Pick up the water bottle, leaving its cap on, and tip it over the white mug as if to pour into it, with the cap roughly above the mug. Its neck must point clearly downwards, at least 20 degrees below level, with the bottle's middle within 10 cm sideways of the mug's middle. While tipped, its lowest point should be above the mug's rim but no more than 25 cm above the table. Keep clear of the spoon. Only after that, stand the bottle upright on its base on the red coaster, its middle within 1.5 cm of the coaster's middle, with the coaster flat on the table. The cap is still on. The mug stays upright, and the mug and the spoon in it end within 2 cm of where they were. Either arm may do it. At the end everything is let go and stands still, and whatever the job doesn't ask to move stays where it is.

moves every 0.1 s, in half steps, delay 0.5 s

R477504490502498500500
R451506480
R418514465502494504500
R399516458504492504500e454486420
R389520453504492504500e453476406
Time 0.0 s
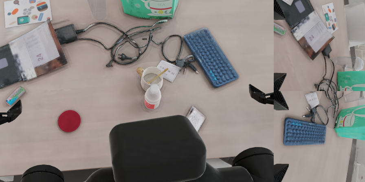C570 R608728349463560571588499547108e589717237 L390729332525557578596497472109e420711216

R390522447502492504500
R388522451504492506500
R388522451502492504500e504436396
R386526449502492504500
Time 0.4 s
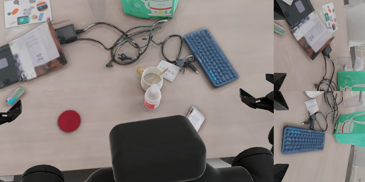C570 R597729345460558572587499549108e582717230 L390729332525557578596497472109e420711216

R384524451502490504500
R383526455502490506500e501444440
R383524459504490506500e512450453
R381528462504488506500
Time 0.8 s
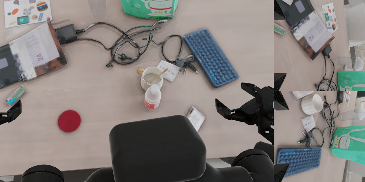C570 R575732338456553572585499552108e576710212 L390729332525557578596497472109e420711216

R380532466504488506500
R391530481504490506500e532496505
R404528492504490506500e544510522
R429522504506488504500
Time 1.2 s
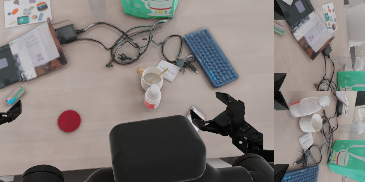C570 R553735330451550572582499557108e576700198 L390729332525557578596497472109e420711216

R453516516506490504500
R479510512e526516526
R492502505e527504514
hold
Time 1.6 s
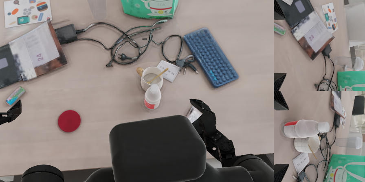C570 R532741326446545571579499561108e578696196 L390729332525557578596497472109e420711216

hold
hold
hold
R482508519
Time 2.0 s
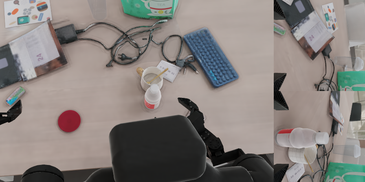C570 R524744328441542569576499565108e583700201 L390729332525557578596497472109e420711216

R467516537
R452524554500500502491e506554571
R443530564500500502491e509556585
R452526550502498500478
R465514539502498500482
R482508519500500500460e510514531
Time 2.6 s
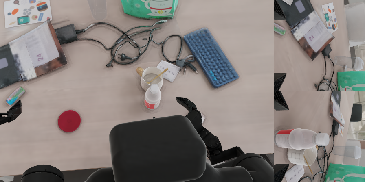C570 R522745330441543568575499566108e584702204 L390729332525557578596497472109e420711216

R493500509500500500460e515504517
R498502500500498500460
R500500500500500500460
R502502500500500500460
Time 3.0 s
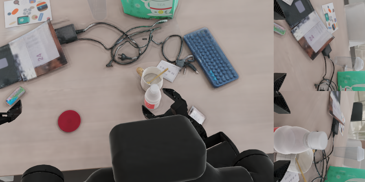C570 R514751339441542569576500565098e584711216 L390729332525557578596497472109e420711216

R500500500500500500460
R500500500500500500460
R500478500
R500454500
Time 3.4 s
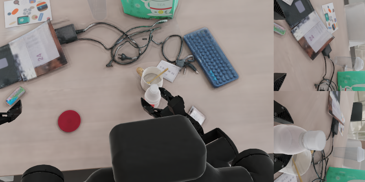C570 R511751342441542569576500566061e585712220 L390729332525557578596497472109e420711216

R500412502e521498512
R500388502e522502522
R498392504
R498412506
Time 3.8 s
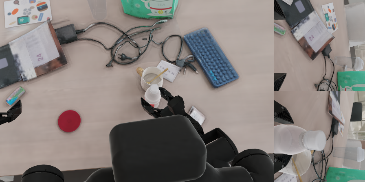C570 R511751341441543568576500566061e585712220 L390729332525557578596497472109e420711216

R500452504
R498476506
R500494502
R500494502
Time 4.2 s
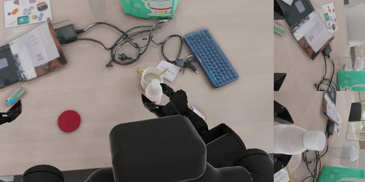C570 R512736341441544568576501566061e588712222 L390729332525557578596497472109e420711216

R500496502
R498496502
R498496502
hold
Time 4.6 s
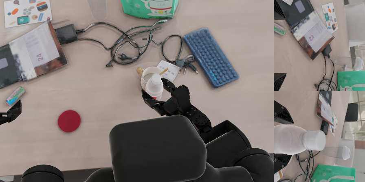C570 R512728341441543568576500566061e587714224 L390729332525557578596497472109e420711216

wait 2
R496494504497500510490
R492488505492500521490
R493486513487502535490
R491484517483502543490e468508499
R492486519480504545490e473510508
R494484524483504543490
R490484523482502545490
R490486523482502547490e471510514
R490490523482502547490e483508515
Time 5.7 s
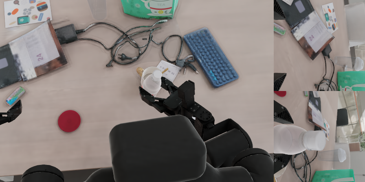C570 R509725342434536566573515566061e582715223 L390729332525557578596497472109e420711216

R492494521482502545490
R488492521480502547490
R488490521480502547490e499506518
R490494521482500545490e509506519
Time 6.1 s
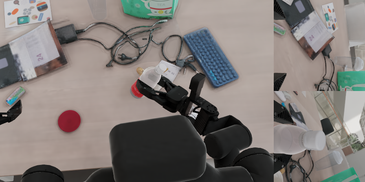C570 R505720346423518562561551561061e573717225 L390729332525557578596497472109e420711216

R487498517482498545490
R485498515480498545490
R487496517480500547490e501504516
R487496515482500547490e505504516
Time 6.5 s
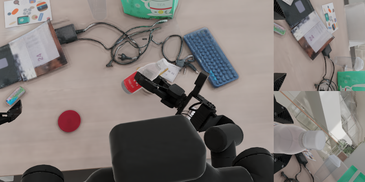C570 R502717349421499561539576552061e569719228 L390729332525557578596497472108e420711216

R485502511482498545490
R487502511480498545490
R489498513480500547490e499504518
R489500511482500547490e503504518
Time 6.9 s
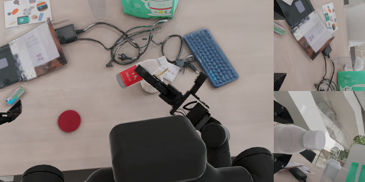C570 R500715353424480562510591541061e568720231 L390729332525557578596497472108e420711216

R488504505482498545490
R492504505485498539490
R494500506485498537490e499502514
R494502504490498527490e509502515
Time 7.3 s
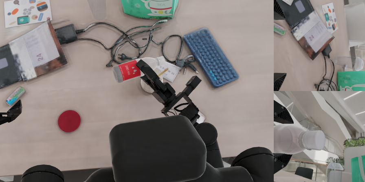C570 R498714356432466565483594530061e567721234 L390729332525557578596497472108e420711216

R492504497493498517490
R496504498495498508490
R496502498e510500505
R496502498e510500505
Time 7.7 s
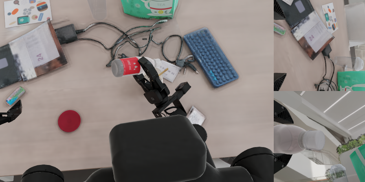C570 R498713358448453571450584518061e565721237 L390729332525557578596497472108e420711216

R496502498
hold
hold
R491500493505496488490
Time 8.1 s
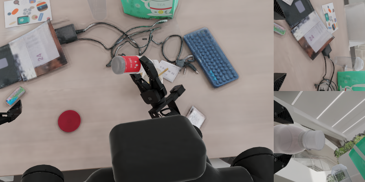C570 R497713359453451573440579514061e566722238 L390729332525557578596497472108e420711216

R481502488510492479490
R465500481517488465490
R452500476520484455490e573496536
R446498472524482454490e579492544
R439500465526480454490
